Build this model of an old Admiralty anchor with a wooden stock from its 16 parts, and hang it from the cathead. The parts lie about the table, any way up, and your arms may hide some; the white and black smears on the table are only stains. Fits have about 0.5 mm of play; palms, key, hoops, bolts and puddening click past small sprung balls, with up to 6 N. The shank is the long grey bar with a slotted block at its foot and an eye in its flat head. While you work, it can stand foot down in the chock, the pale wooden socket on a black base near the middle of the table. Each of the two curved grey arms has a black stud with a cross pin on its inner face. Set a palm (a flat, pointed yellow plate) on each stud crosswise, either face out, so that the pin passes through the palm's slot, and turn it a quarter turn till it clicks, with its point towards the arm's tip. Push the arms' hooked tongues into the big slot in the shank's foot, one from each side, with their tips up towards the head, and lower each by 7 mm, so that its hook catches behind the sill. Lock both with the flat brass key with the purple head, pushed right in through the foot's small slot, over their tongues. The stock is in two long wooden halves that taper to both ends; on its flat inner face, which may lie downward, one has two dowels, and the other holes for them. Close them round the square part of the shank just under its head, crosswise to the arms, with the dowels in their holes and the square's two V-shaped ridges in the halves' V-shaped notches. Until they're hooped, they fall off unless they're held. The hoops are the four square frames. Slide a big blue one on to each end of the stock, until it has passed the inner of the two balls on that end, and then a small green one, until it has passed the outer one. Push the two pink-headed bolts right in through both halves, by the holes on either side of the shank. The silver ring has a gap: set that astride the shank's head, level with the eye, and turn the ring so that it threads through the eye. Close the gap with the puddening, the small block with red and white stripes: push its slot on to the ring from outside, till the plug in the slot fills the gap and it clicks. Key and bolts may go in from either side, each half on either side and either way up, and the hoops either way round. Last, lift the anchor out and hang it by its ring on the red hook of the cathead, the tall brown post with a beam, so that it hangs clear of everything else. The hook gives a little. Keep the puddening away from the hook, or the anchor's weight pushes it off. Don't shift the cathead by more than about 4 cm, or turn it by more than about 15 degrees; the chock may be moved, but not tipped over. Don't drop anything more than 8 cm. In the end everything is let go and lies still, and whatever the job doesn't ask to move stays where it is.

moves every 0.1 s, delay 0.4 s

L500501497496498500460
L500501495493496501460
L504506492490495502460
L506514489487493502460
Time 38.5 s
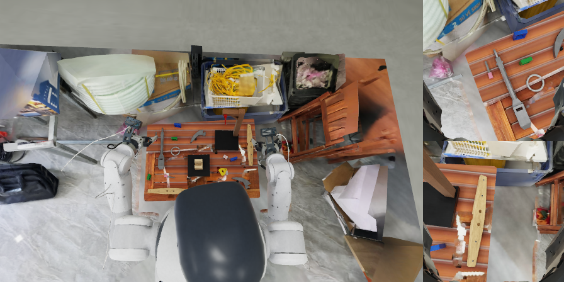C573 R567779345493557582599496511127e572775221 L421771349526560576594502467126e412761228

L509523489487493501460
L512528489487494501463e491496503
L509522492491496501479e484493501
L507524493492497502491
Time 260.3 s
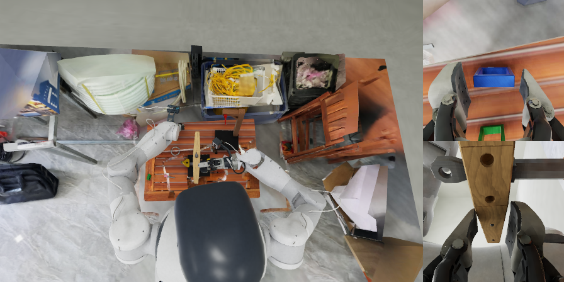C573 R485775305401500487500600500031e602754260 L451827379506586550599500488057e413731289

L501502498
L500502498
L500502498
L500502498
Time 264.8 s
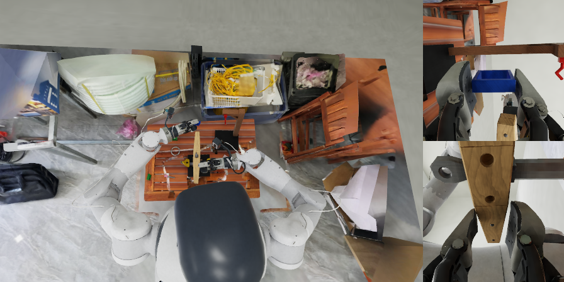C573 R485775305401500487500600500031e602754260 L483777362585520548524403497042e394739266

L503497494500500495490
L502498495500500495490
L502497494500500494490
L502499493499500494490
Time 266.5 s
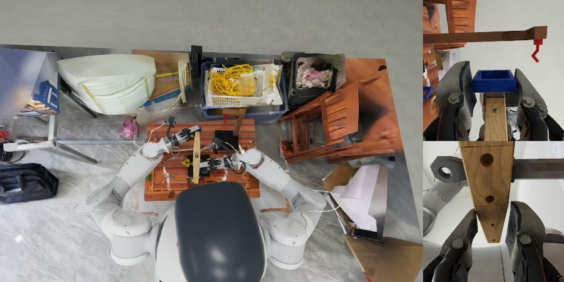C573 R485775305401500487500600500031e602754260 L486774353587499549500400498042e394743260

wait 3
L500499498
L499499496
L499500494
L499501493
L500500493
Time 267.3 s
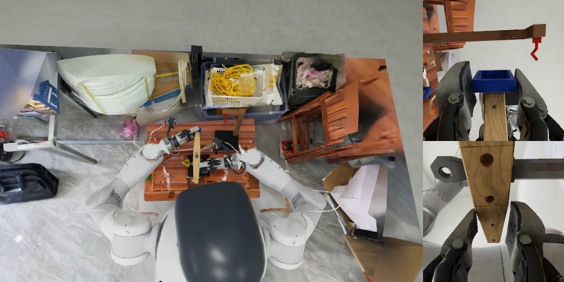C573 R485775305401500487500600500031e602754260 L486774352587499550500400498042e394743259

L500500493
L500500492
L500501493
L500501493
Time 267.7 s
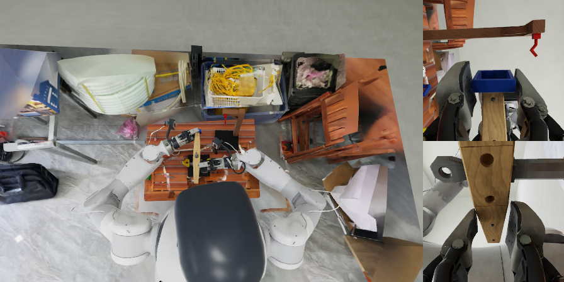C573 R485775305401500487500600500031e602754260 L486773350587499550500400498042e392743257

L500501493
L500501493
L500501492
L500501492
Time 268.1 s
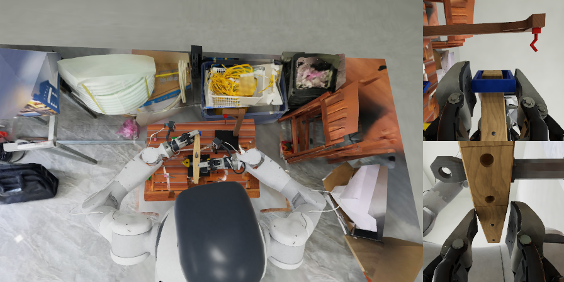C573 R485775305401500487500600500031e602754260 L486773347587499550500400498042e391742255

L500501492
L500501492
L500501492
L501501493
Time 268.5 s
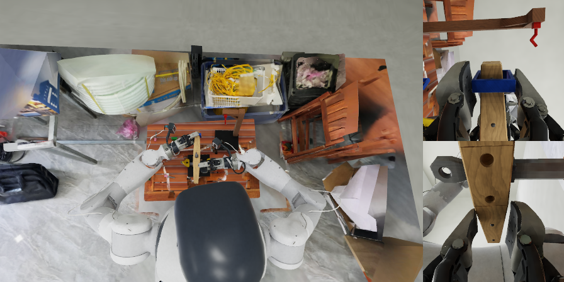C573 R485775305401500487500600500031e602754260 L485773345587498550500400498042e390742254

L501501493
L500501492
L500501492
L500501492
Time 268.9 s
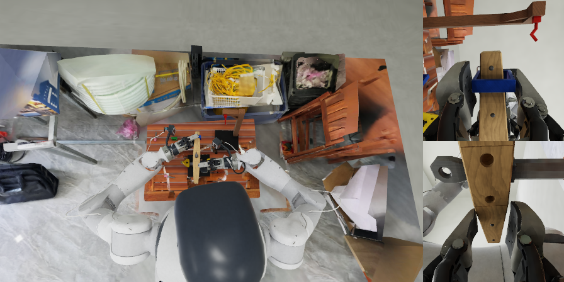C573 R485775305401500487500600500031e602754260 L485773342587498550500400498042e389741252

L501501492
L501501492
L500501493
L500501493
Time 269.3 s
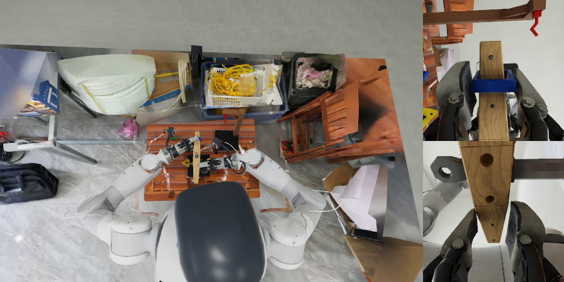C573 R485775305401500487500600500031e602754260 L485773340587499550500400498042e388741251

L500500493
L501500493
L501500494
L501501493
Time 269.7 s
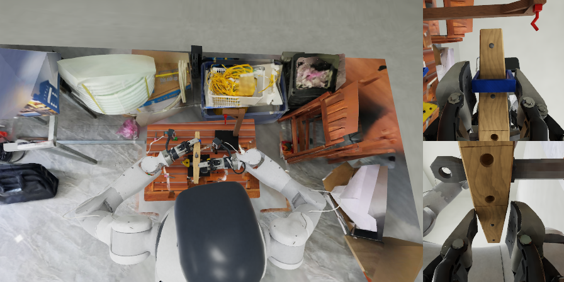C573 R485775305401500487500600500031e602754260 L485773337587499550500400498042e387740249

L501501492
L501501491
L501500492
L501500492
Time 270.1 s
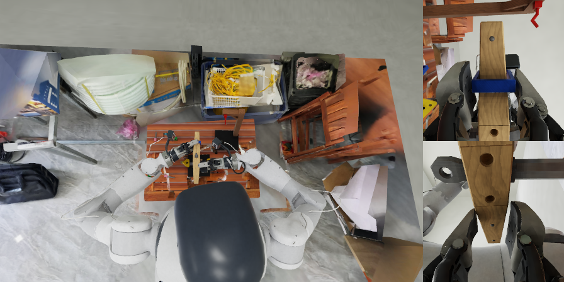C573 R485775304401500487500600500031e602754260 L485773335586499551500400498042e386740248

L501500494
L501500494
L502500495e501502495
L502500496e501503495
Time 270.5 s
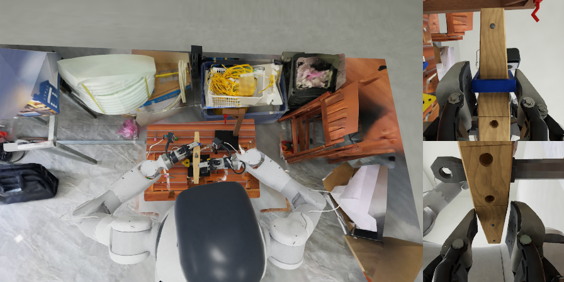C573 R485775304401500487500600500031e602754260 L485773333586499550500400498042e385739247

L502500497
L502500497
L502500497
L502500497
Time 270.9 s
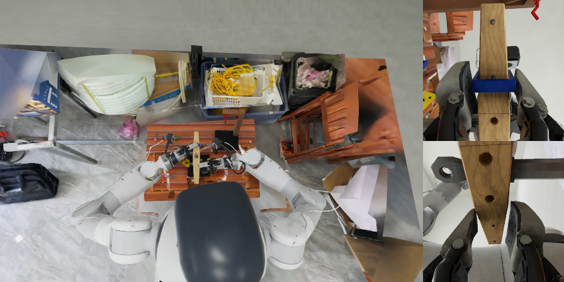C573 R485775304401500486500600500031e602754260 L485773332586499551500400498042e385739246

L502500497
L502500497
L502500497499501500514
L502500497500501500514
L502500497500501500511
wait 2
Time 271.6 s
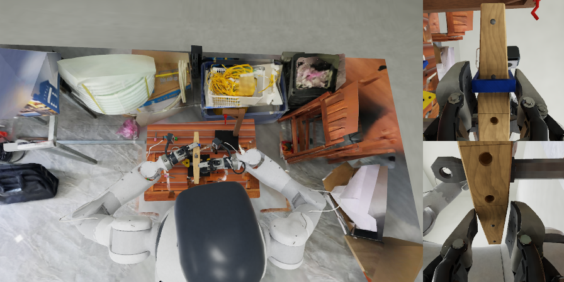C573 R485775304401500486500600500031e602754260 L485773332586499551500400498043e385739245

hold
hold
L488501493
L476501487
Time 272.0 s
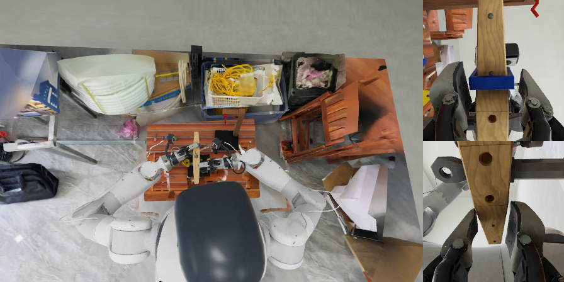C573 R485775304401500487500600500031e602754260 L485773331587499550500400498055e384739245

L470503486499500506500
L471503487498501512500
L475503493498502516500
L479504498498502518500
L482505503498502518500
L482506507499502518500
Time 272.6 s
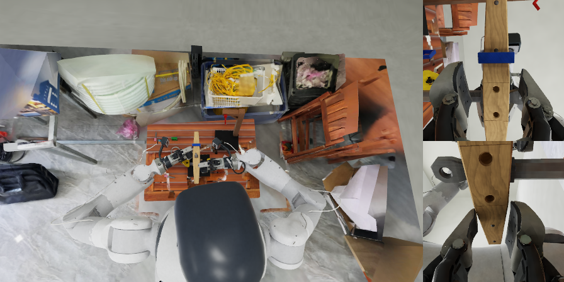C573 R485775304401500487500600500031e602754260 L476774326587505549506400499055e379732242

L483509510499503518500
L483510513498503518500
L483512517499502518500
L483513519499502518500
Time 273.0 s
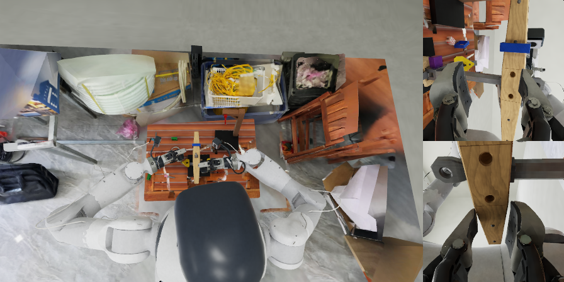C573 R485775304401500487500600500031e602754260 L469778325585526546528404503055e374721242

L485516520498502518500
L486517522498502518500
L487518523498502518500e511517517
L487519524499502518500e513517520
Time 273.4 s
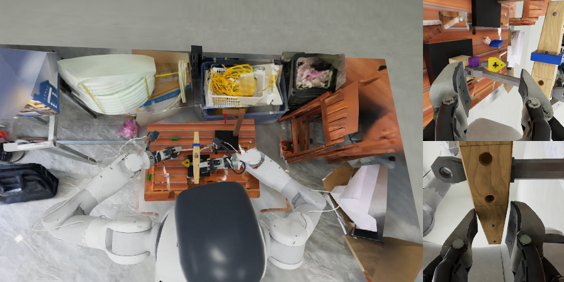C573 R485775305401500487500600500031e602754260 L461785329575553541556417504055e373718245

L489518525499501517500
L490520524498501518500
L492521522498502518500
L492521522498502518500
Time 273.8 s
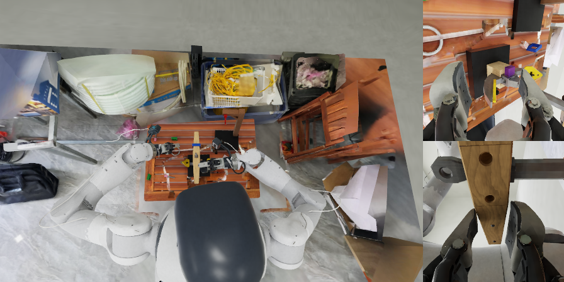C573 R485775305401500487500600500031e602754260 L454794337558573536577437504055e376723252

L493522520497502517500
L495519517498502515500
L497513512499501511500
L497511509499501510500
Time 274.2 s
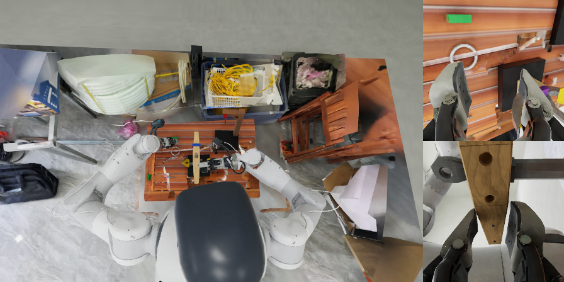C573 R485775305401500487500600500031e602754260 L450803345537587532592460503055e383727262

L497511509499501510500
L499510508499501508500
L498508506499501507500
L498505505499500505500
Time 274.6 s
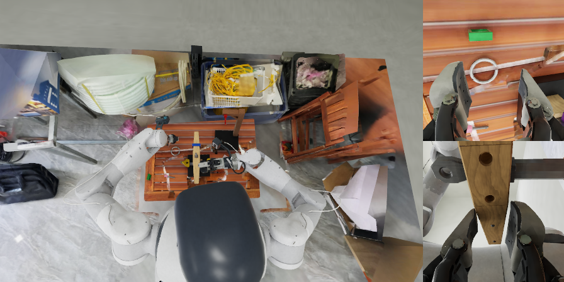C573 R485775305401500487500600500031e602754260 L448810350519594529598479502055e390729271

L499504505499500505500
L498505505500501506500
L499506504500501506500
L499506504499500505500
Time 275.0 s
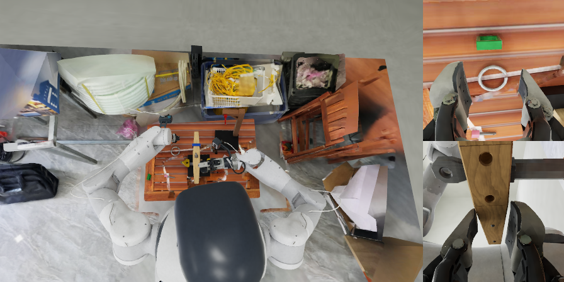C573 R485775305401500487500600500031e602754260 L447814352509596527600490501055e395730276

L499503504499500503500
L499500503e503504500
L499499502e501504498
hold
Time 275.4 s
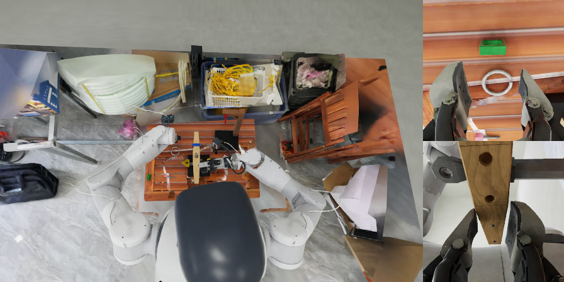C573 R485775305401500487500600500031e602754260 L447816353503596527600497500055e398730279

hold
hold
hold
hold
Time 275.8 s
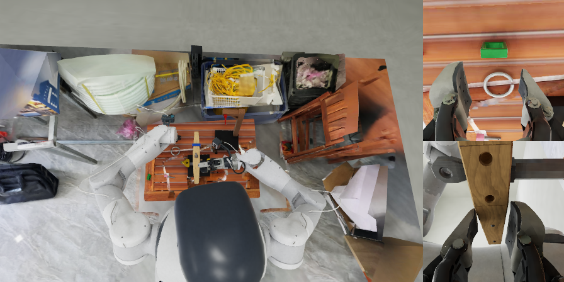C573 R485775305401500487500600500031e602754260 L447817354500597526600500500055e400731280

hold
L500511503
L500519505
L499521504
L499513502
L499510502
L499510503
L499510502
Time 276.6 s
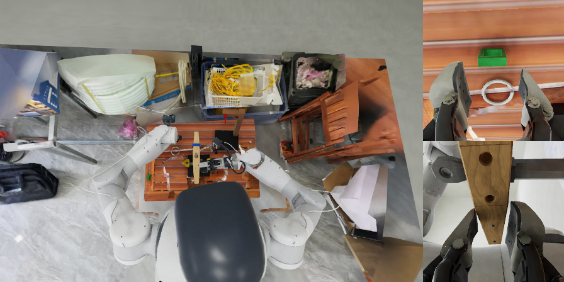C573 R485775305401500487500600500031e602754260 L447822356500597526600500499055e402733280

L499508502
L500507502
L499505502
L499506501
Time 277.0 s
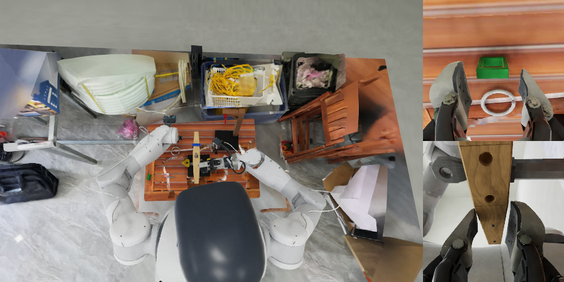C573 R485775305401500487500600500031e602754260 L447826357500597526600500500055e405735281

L499506502
L500506501
L500503501
hold
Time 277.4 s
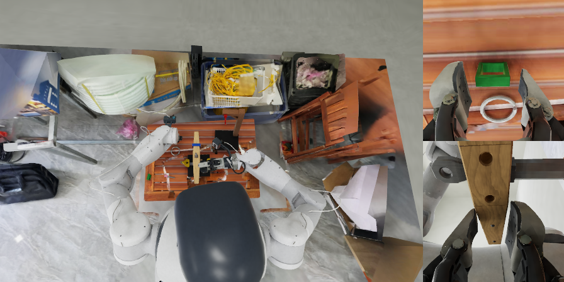C573 R485775305401500487500600500031e602754260 L447828357500597526600500500055e406736281

hold
hold
L500500500500501500463
L500500500500500500463
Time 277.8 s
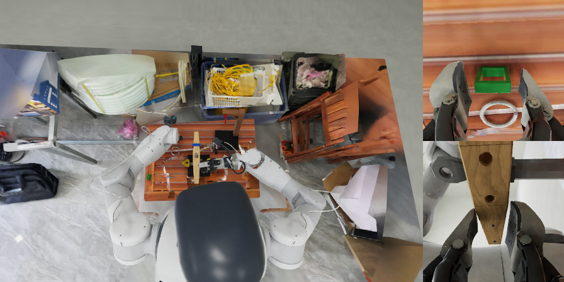C573 R485775305401500487500600500031e602754260 L447830358500597526600500500055e407737282

L499500500500500500475
L499500500500500500483
L499500500500500500483
L499500500500500500483
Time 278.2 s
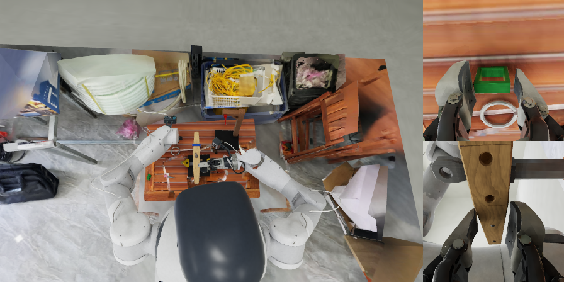C573 R485775305401500487500600500031e602754260 L447830358500597526600500499040e407737281

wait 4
L499486500
L500472500499501500490
L504455501494506501490
L506445500489510503490
L509441501489511504490
L511443498488512504490
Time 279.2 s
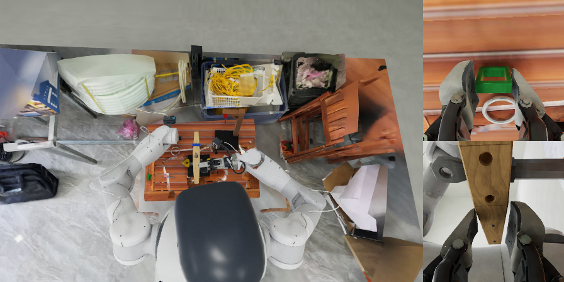C573 R485775305401500487500600500031e602754260 L446828357500597525600500499036e406735282

L514448495487513504490
L516451495487512504490
L517456493487511504490
L518459493487511504490
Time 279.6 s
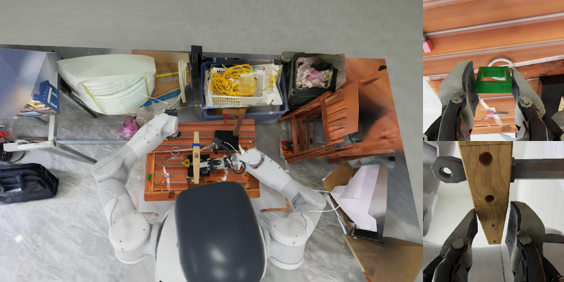C573 R485775305401500487500600500031e602754260 L448810355498599510599503488036e404726287

L513462496488512506490
L510465498488512507490
L510469501492508506490
L508471507498505506490
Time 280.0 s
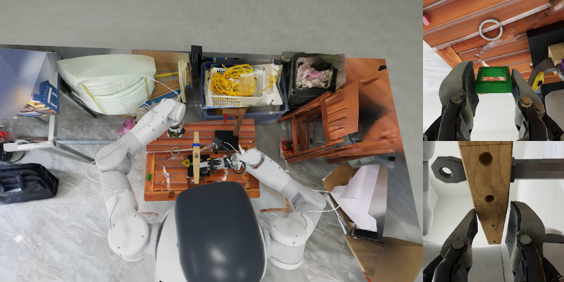C573 R485775305401500487500600500031e602754260 L456789349494599487595502468036e413711297

L512478512506497502490
L516484519513491499490
L519490522514490497490e502482498
L522494525514490496490e507487499
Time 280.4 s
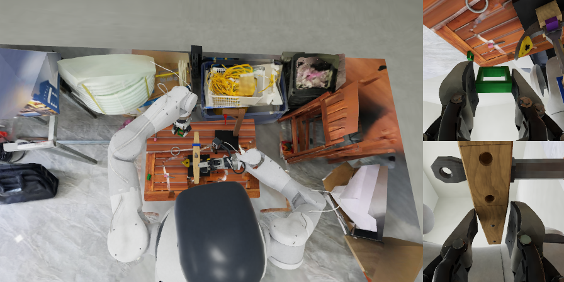C573 R485775305401500487500600500031e602754260 L463777347486595472589500455036e428690304

L519499526515489497490
L519504524515489496490
L520506515514490496490
L519508507513489496490
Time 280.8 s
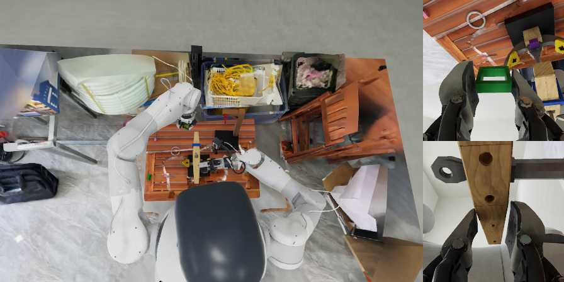C573 R485775305401500487500600500031e602754260 L470771355491599487594504467036e431683303

L516508492512490496490
L512507483511492496490
L510505481507495496490
L508503482504498497490
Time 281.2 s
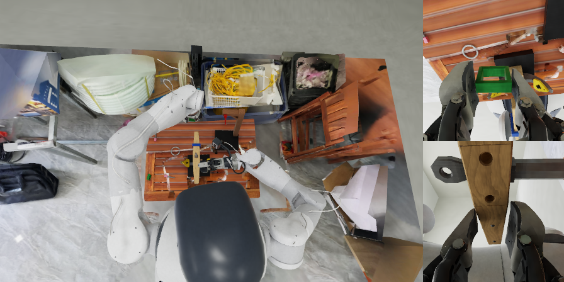C573 R485775305401500487500600500031e602754260 L477773365497599510599505485036e430683303

L505502486502498499490
L504501487501499499490e496496498
L503501490502499499490e497494498
L500499493
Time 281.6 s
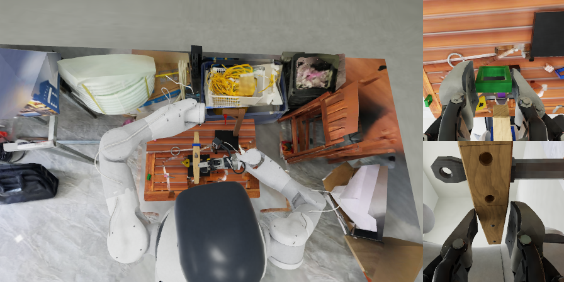C573 R485775305401500487500600500031e602754260 L481775361500597524600501497036e423684302

L501500492502499500490
L502499492
L503501491501499499490e499492499
L502500495e502491499
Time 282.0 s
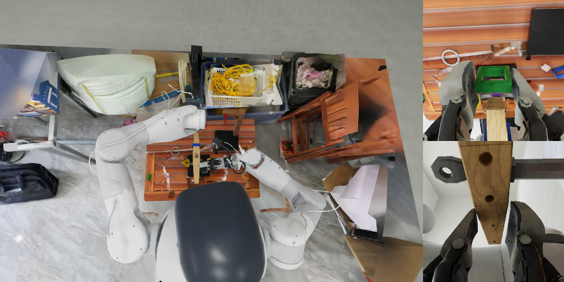C573 R485775305401500487500600500031e602754260 L482776357500596527600500499036e420684301

hold
hold
hold
hold
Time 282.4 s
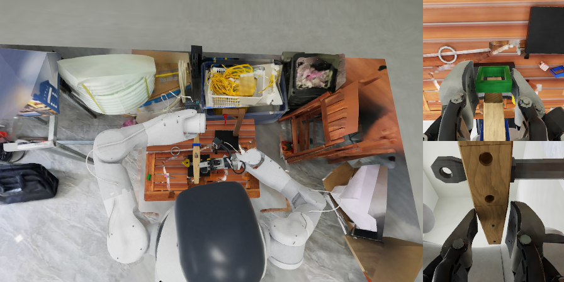C573 R485775305401500487500600500031e602754260 L482776354501596529600499502036e419683301

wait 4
L500500497
L500500494500500501490
L500499493501500502490
L501499494e507486499
L501499496e507486499
L497498501
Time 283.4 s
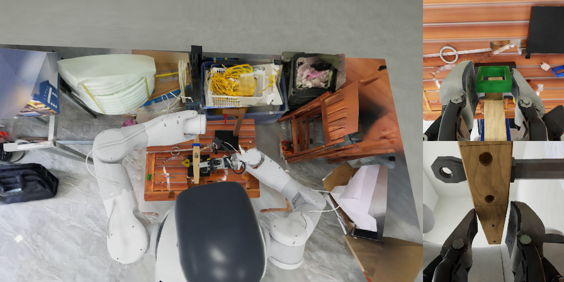C573 R485775305401500487500600500031e602754260 L482776353500596529600499501036e419682301

hold
hold
hold
hold
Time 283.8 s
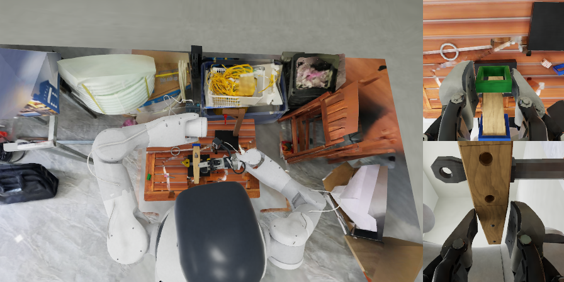C573 R485775305401500487500600500031e602754260 L482775351499595530600501501036e421678300

L499501500
hold
L499501498e507489499
L499501496e508486499
L498499496
L500500495
L501500494e507489498
L501500494e509486498
L498499496
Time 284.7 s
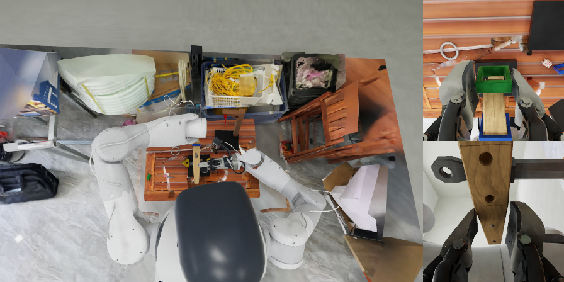C573 R485775305401500487500600500031e602754260 L482776350499595530600501501036e423675300

L499500495
L500500494e508489498
L500500494e511485497
L499500494
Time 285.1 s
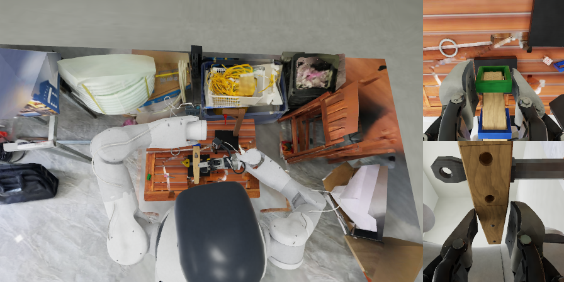C573 R485775305401500487500600500031e602754260 L482776348499595530600501501036e425672299

L500500494
L501501493
L501500494e512487496
L501500494e516483496
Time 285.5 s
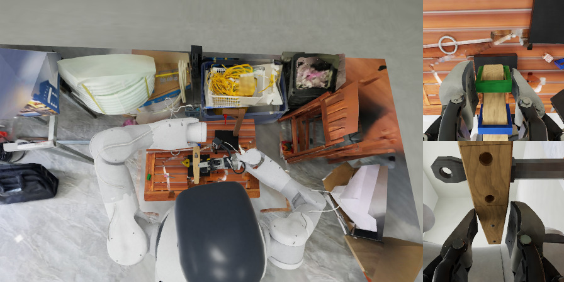C573 R485775305401500487500600500031e602754260 L482776346499595530600501501036e426668299

L499500494
L499500496
L500500496
L500500497e509492497
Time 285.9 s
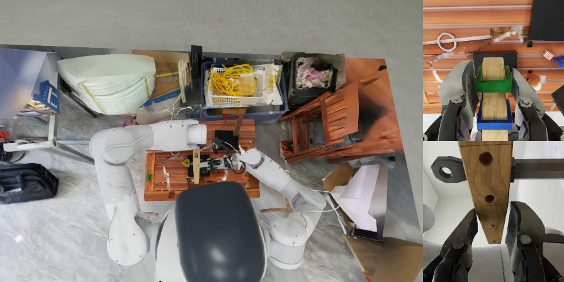C573 R485775305401500487500600500031e602754260 L482776343499595530600501502036e428666298

L500500497e509492498
L500500498
L501501498
L501501498
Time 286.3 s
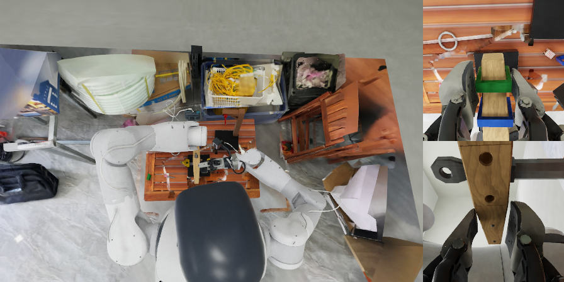C573 R485775304401500486500600500031e602754260 L482776342499595531600501501036e430663297

L501501498
L501501498
L501501498
L501500498
hold
L501501498500501500515
L501501498500501500515
L500500499500500500512
hold
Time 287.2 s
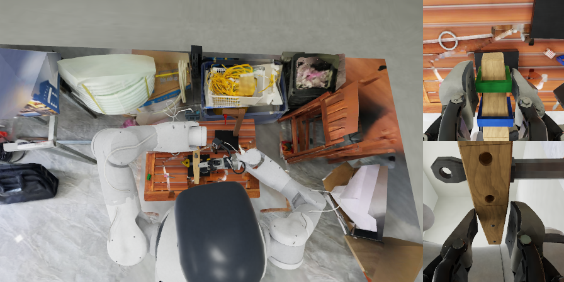C573 R485775304401500486500600500031e602754260 L482776342498595531600501501036e432661296

L500499502
L500499502
L500499502
L500486498
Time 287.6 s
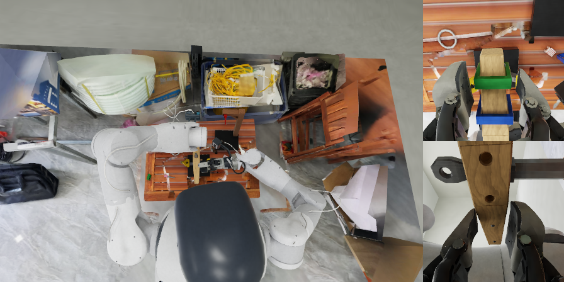C573 R485775305401500487500600500031e602754260 L482776341499595530600501501049e432661296

L500473494
L500464493498496498500
L498462491496491496500e494472480
L493469492495487494500e492475480
L486477492494486494500
L479488489493485494500
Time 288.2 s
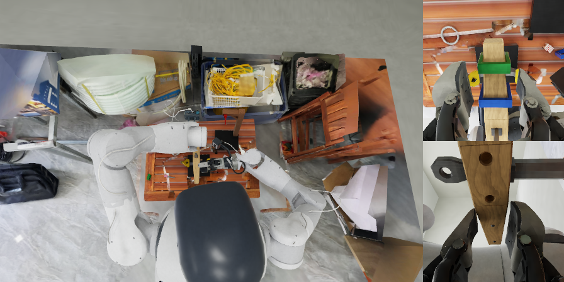C573 R485775305401500487500600500031e602754260 L482770339498596529600501502049e431657293

L477495487493484494500
L472504485493484494500e482493487
L470509484493485494500e483493486
L477506490496491497500
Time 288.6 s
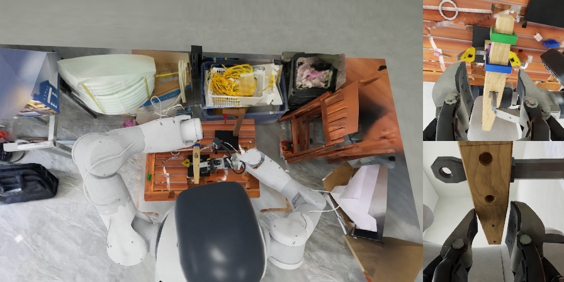C573 R485775305401500487500600500031e602754260 L479759334502598520598494521049e426649287

L480510491497492497500
L477514488496489496500
L476515487495490496500e485503494
L477518486495490496500e486505496
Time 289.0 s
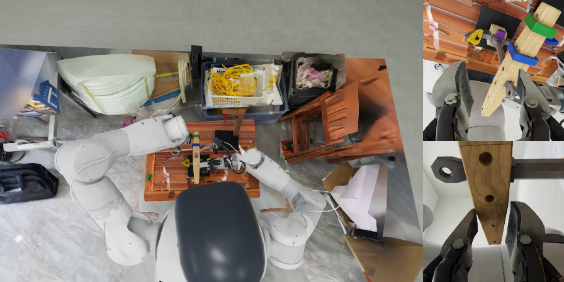C573 R485775305401500487500600500031e602754260 L469761328507599510590489542049e417648283

L474520486495489496500
L474522486494489496500
L475524486494490496500
L476525486495490496500
